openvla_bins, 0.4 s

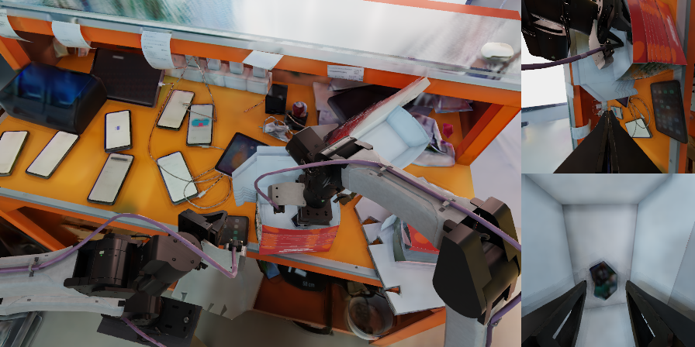R 102 91 772, -16 49 86, -1 -87 49, 52. L -77 84 650, 50 -43 75, -14 82 56, 0. Camera 812, 0 -56 -83

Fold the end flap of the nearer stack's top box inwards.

128 113 85 151 128 129 144 155 129 131 136 133 122 0
